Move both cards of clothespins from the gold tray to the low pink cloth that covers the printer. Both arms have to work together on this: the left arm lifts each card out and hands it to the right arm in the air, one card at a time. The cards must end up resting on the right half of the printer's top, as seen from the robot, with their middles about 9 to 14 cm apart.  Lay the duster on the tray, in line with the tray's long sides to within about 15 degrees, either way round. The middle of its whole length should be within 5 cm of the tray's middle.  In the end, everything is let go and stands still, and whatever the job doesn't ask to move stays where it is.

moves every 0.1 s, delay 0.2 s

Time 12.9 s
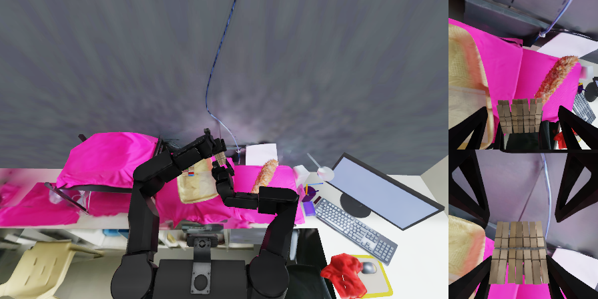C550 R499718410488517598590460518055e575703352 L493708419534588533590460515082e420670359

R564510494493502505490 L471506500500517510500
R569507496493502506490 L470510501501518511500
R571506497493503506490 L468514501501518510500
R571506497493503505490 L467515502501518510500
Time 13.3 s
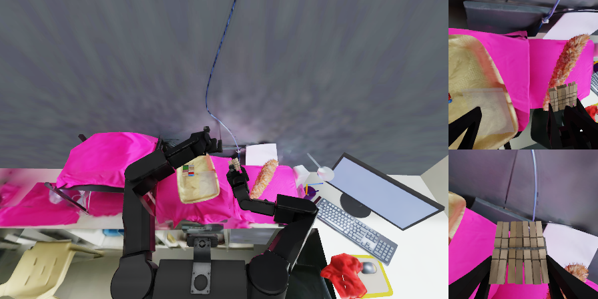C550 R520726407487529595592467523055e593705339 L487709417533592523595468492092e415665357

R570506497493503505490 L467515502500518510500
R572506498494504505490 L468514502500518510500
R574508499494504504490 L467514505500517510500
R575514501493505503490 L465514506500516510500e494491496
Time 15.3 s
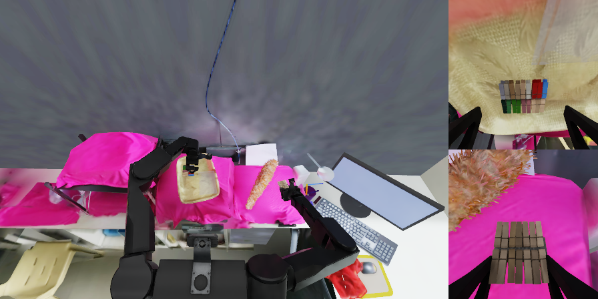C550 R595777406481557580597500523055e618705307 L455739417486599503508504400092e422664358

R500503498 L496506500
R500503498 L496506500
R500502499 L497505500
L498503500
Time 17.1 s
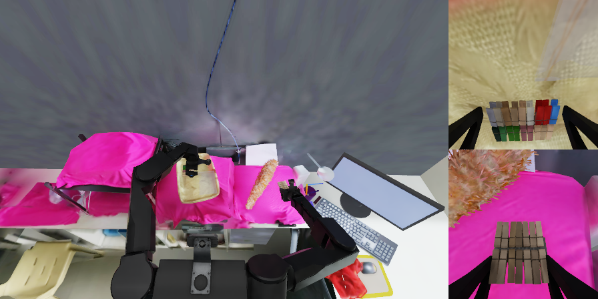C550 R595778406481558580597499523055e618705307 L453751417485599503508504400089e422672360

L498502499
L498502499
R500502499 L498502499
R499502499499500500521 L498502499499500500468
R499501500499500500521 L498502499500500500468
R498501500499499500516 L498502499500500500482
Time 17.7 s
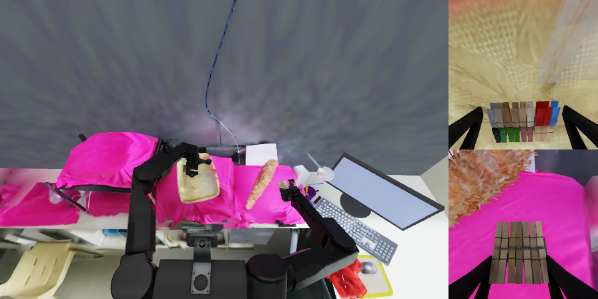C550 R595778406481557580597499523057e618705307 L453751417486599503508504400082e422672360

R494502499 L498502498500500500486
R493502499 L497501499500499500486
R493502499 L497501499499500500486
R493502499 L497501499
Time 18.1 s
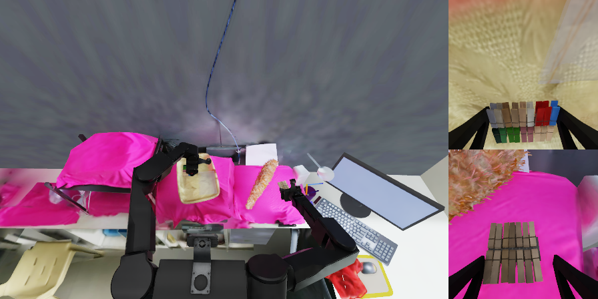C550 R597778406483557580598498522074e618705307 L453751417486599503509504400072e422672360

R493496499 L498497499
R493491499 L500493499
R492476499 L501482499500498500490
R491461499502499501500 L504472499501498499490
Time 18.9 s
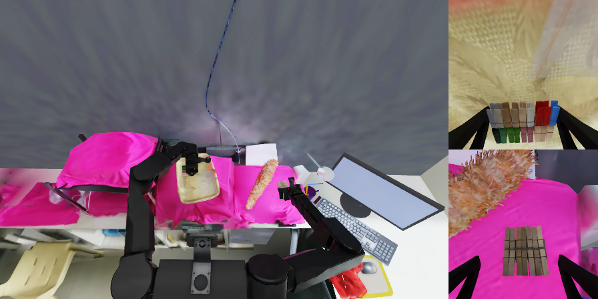C550 R594769404484560578597496523091e620700304 L454746415488599498518501402072e419670359

R451433493511495498500 L521466501503480491490e497474493
R451435493512496497500 L523465501503480490490e499472493
R446443492510496497500 L519464503504480493490
R441447492511496497500 L521466501504480491490
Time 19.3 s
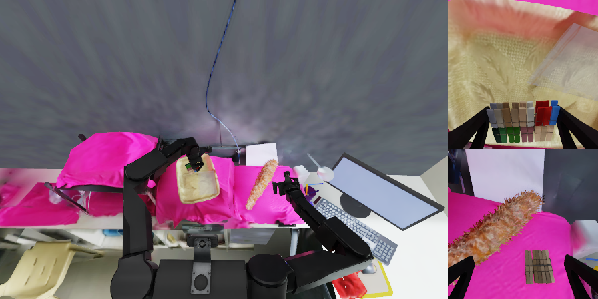C550 R581748403487553584597489522098e622694301 L461736416502600499550498413072e416664357

R431455493511494498500 L522468500504480490490
R424463491509493498500 L524464499503480489490
R427467490509495497500 L525462500504480490490
R428469489509494498500 L524463501504480490490
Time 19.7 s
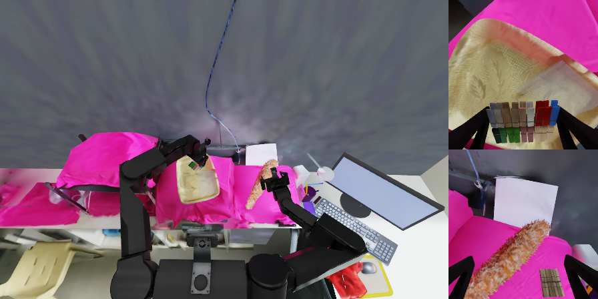C550 R562731401491542590596478520098e619696307 L467729417513599504577492436072e414659355

R429470489508494498500 L525464499504480490490
R433470489508495497500 L526466500504480490490
R431474492508495496500 L530470499504481490490e500507502
R432479494508496496500 L533473500504480490490e502516506
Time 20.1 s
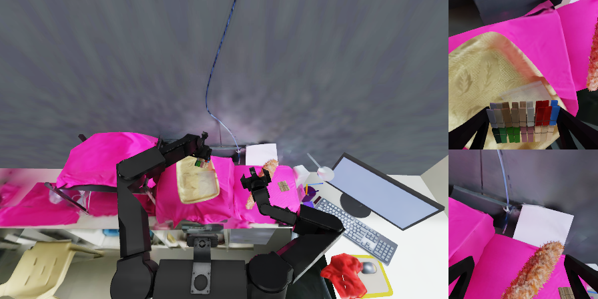C550 R536720398491532594593470519098e607700326 L473721418523596514593482468072e414656354

R436487499507496496500 L543487496502481486490
R442493505506497495500 L544497495501483489490
R459497511505500496500 L543494494501486490490
R469497513505500497500 L539491496501488491490e521531511
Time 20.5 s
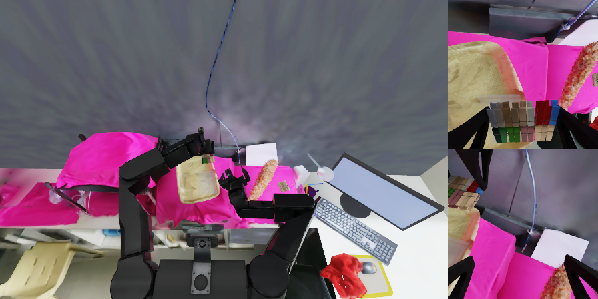C550 R509714395487522597591463521098e586700346 L480715421528592529595470502072e413662356

R487497512503501498500 L530492497501492493490e517530509
R497496511 L529497493499496492490
R502494507 L517493497
R502493504e502501499 L513488498501502498490
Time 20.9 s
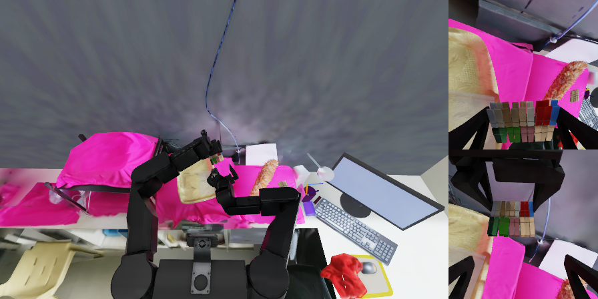C550 R498715399487519597589459520098e573700353 L489715421530589535590461520072e418673359

R501493502e502501499 L511490498
R503493502 L511490498
R503494502 L511490498
R503494502 L511490498502502499490
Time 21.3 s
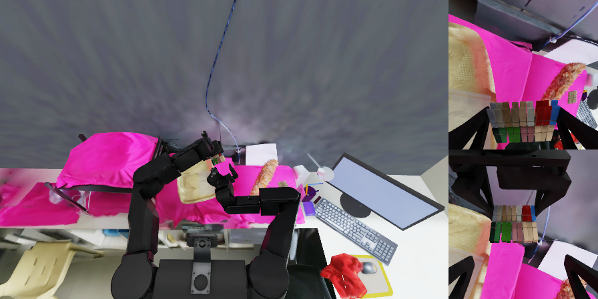C550 R497715400487519597588458520098e573700353 L490715421531588535589460522072e419675360

R503496501 L509492499
R502497501 L505492500
R501498500 L502493501
R501498500 L502494501
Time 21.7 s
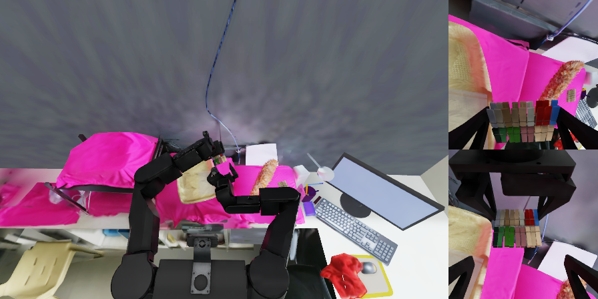C550 R498714400488519597589458519098e573700353 L492715420531588535589460521072e420675360

L501497500
hold
hold
hold
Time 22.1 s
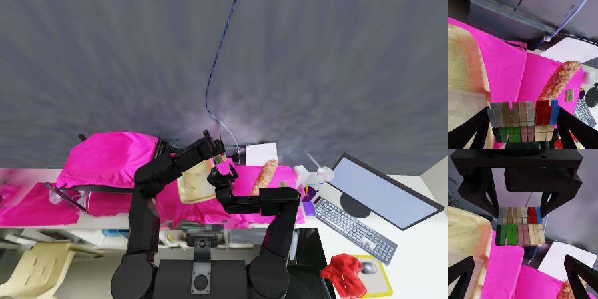C550 R498714400488518598589459519098e573700353 L493713420532588536589459520072e421674360

R501501505
R499501509
R499503517501501500500
R498505523
R498508524
R495507521
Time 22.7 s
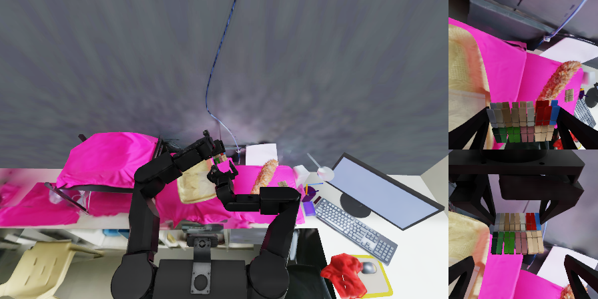C550 R498713404487516598589458519098e574700353 L493713420532588536589459520072e421674360

R494505516
R495505512
R496506507
R496505504
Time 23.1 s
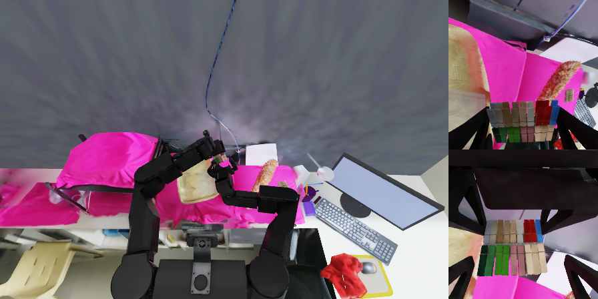C550 R497714412488516598589458518098e573702353 L493713420532588536589459520072e421674360

R495504501
R495504500
R494503500
R494504500
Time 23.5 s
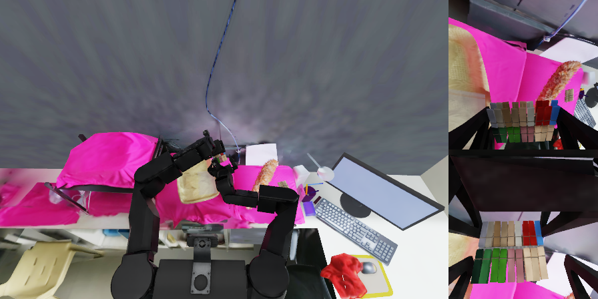C550 R497715414489516598589458517098e573702353 L493713420532588536589459520072e421674360

R495503499499499501460
R497503499499499501460
R499502499500499500473
R500501500500500500486
R500501500500500500486
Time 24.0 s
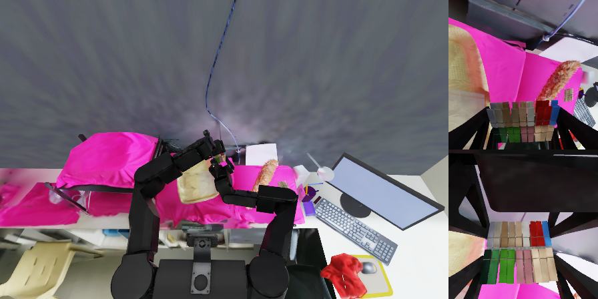C550 R496716414487517598589458519072e572703353 L493713420532587536589459520072e421674360

R500500500500500500486
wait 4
L500501500500500501525
L500501500500500501525
L500499500500501500519
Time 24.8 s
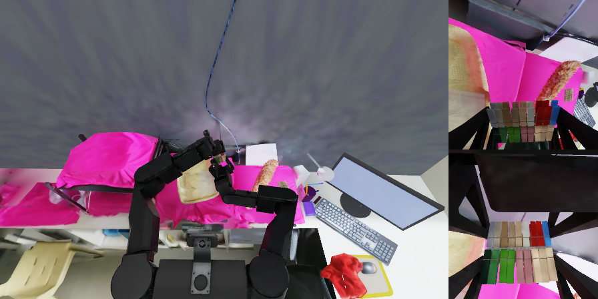C550 R496716414487517598589458519072e572703353 L493713420532588536589459520074e421674360

L501499501
hold
hold
hold
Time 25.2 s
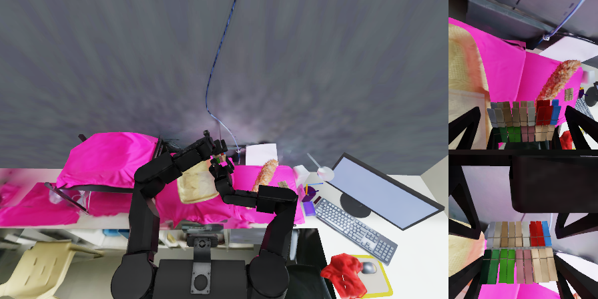C550 R496716414487517598589458519072e572703353 L493713420532588536589459519095e421674360

R501501497 L499496500
R502503494 L498494500
R507506488 L493488500
R512507483500499500490 L490484500
R526513479497500501490 L480478502502500501500e485490496
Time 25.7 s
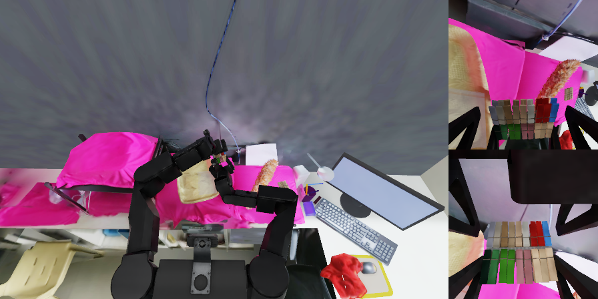C550 R496716413488517598589459518072e573703353 L493712420532588535589459519095e420672360

R536515477496500502490 L471476502503501502500e478488493
R549516477493500504490 L465476501504503502500
R557516479491501505490 L461474500506504503500
R563509481493502506490 L455478496507504505500
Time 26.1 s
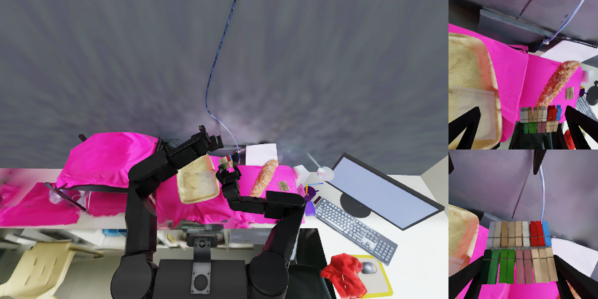C550 R507722406488522597590462520072e583705346 L486704420531588537591461516095e415668358

R561508481493501506490 L453483492507506506500
R562509480493501506490 L453486486508507506500
R563509480493502505490 L453486482508506505500
R564508481493503505490 L456488475507507505500
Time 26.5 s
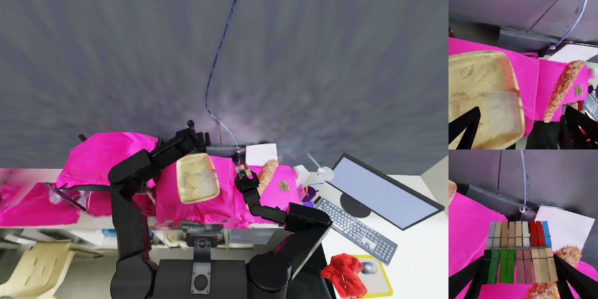C550 R531729399486534593593472524072e604705328 L470695419529586543594466506095e401661351

R563509482493502505490 L457489472508506506500
R561513483494503504490 L458489470508507506500
R562519484493504503490 L459489469507508506500
R557530483491503503490 L457490471507506506500
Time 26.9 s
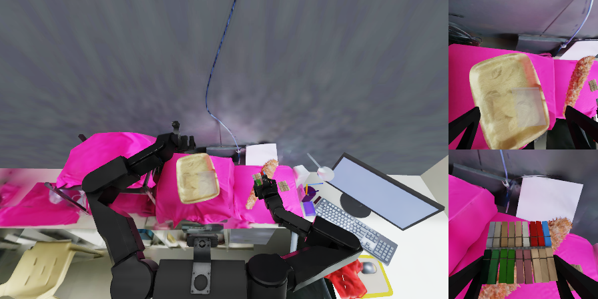C550 R554735391483544588595484526072e620698305 L452690410527583549596473494095e383658340

R558536483492504503490 L457490471508506505500e460506459
R553543484492504503490 L457490470508506505500e462509457
R549548484491504502490 L458490470507506505500
R538552487493504501490 L458487471508506505500
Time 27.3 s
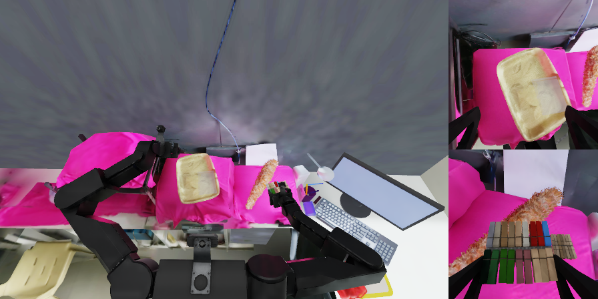C550 R573747383479551583596495527072e626689290 L435686400525580555597482482095e368658324

R530558488494503499490 L458486471508506505500
R517555493495501499490 L458489472507505504500
R506550498 L460488474507504504500
R501536499 L466489478507504503500
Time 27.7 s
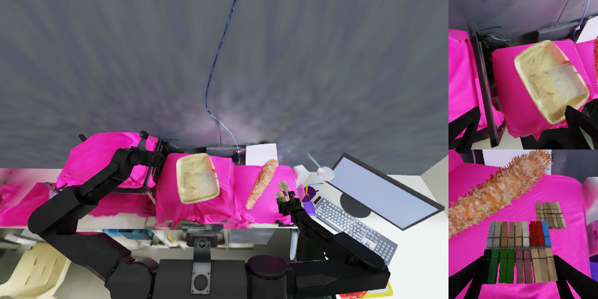C550 R586765379481557580597500524072e626690289 L419681389525576560595492471095e356662306

R501526498 L473490482506503502500
R502513498 L481493487504501502500
R501508499 L488494491503501501500
R499505499 L495496494
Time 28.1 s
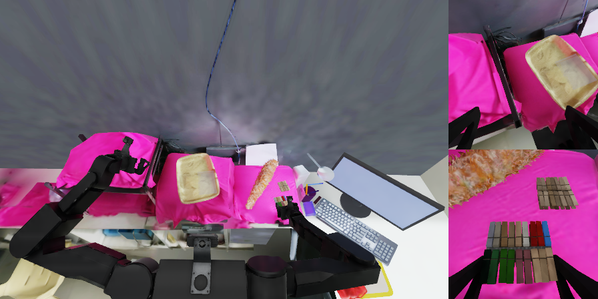C550 R587777379481558579597500523072e624696292 L407678381525572564594499465095e350665291

R499505498 L496497496
R498504498500499500518 L498497497
R498504498500499500518 L499497498
R498504498499499499514 L499498498
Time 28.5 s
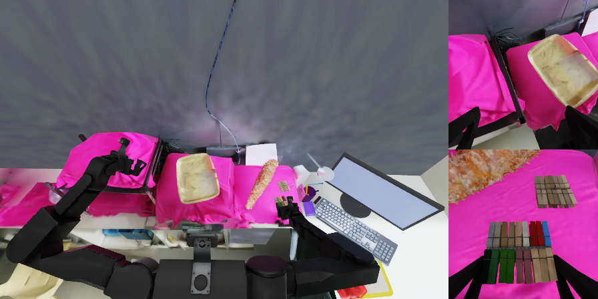C550 R588778379481558580597500523073e624697293 L405678380525572565593500464095e349666289

R498504498 L499498498
R498502499 L499498498
R498501499
hold
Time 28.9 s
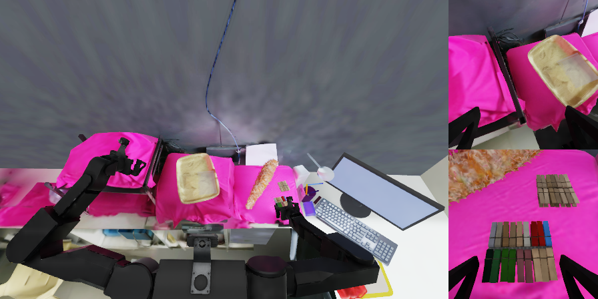C550 R587778379481558579597500524088e624697293 L405677380525571566593500464095e349666288

R499496499
R499489500
R499476501499501500500
R499463503499502501500
R494453512497506502506
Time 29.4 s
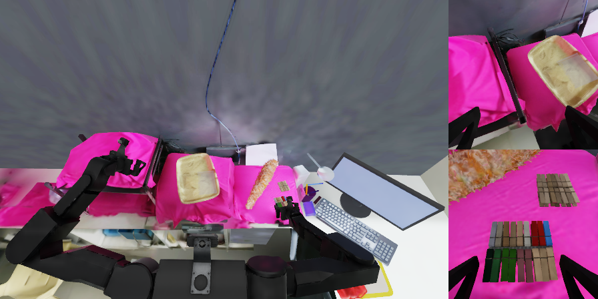C550 R587778378481560578597499524088e624696293 L405677380525571566593500464095e349666288

R490451520494509502506
R475453530491511504500
R468460534487514505500
R458464539486514507500
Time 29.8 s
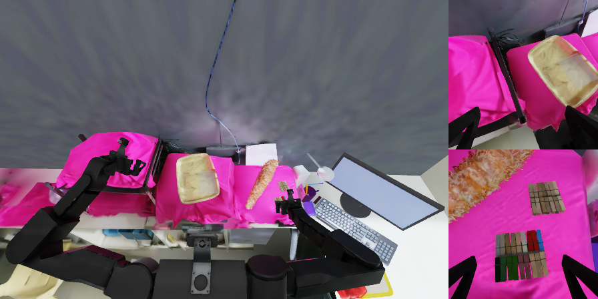C550 R587767381492571570599501511093e624692293 L405677380525571566593500464095e349666288

R461465539486515507500
R468471539486516505500
R475480538484517504500
R479497535483517503500
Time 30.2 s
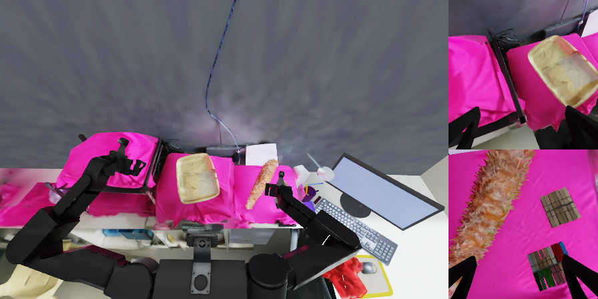C550 R573756393501586550599507486094e617698312 L405677380525571566593500464095e349666288

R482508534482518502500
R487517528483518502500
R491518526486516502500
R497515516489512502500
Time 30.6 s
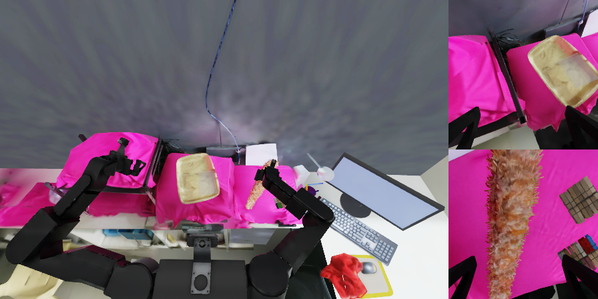C550 R562756405506597525592504462094e601698334 L405677380525571566593500464095e349666288

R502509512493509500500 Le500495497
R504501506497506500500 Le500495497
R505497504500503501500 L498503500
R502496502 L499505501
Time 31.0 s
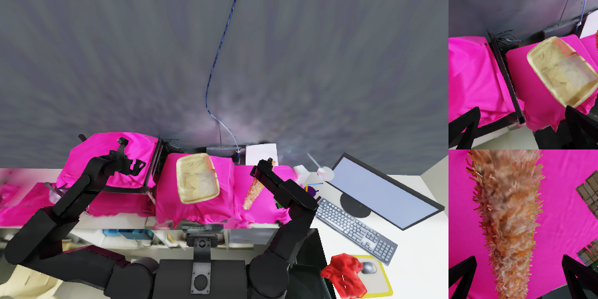C550 R559763410507599510587499450094e590699344 L405676379526570566593500464095e349666288

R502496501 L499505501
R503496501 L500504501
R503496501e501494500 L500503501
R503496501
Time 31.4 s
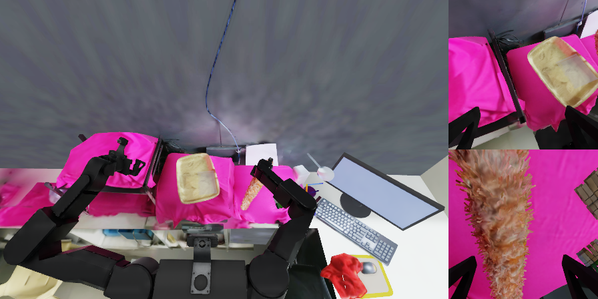C550 R559763410507599510586499449094e589698344 L405676379525571566593500464095e349665287

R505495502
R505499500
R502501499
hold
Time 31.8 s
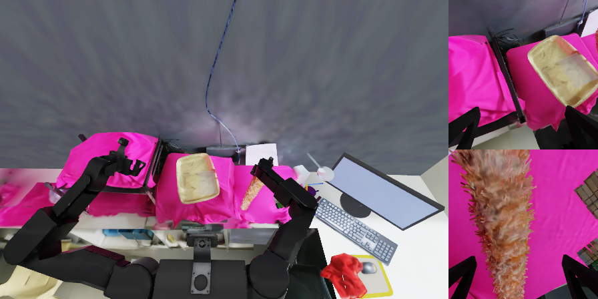C550 R559762411506599510586500448094e589697345 L405677380525571566593500464095e349665287

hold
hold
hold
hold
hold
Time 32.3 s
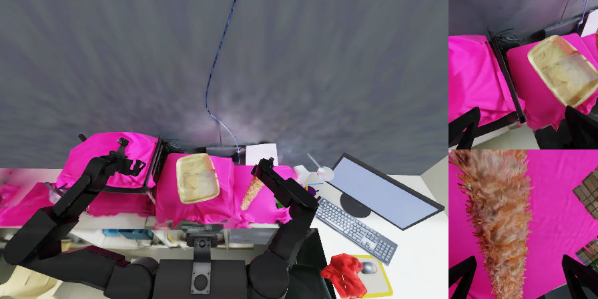C550 R560762410506599510586500448094e590697344 L405677380525571566593500464095e349665287

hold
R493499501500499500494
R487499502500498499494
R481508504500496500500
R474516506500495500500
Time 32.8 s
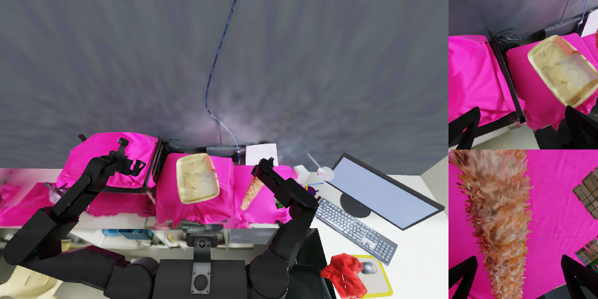C550 R560762410507599510586499448090e589697345 L405677380525571566593500464095e349665287

R482529505499497500500
R492540503
R500538500
R500528501
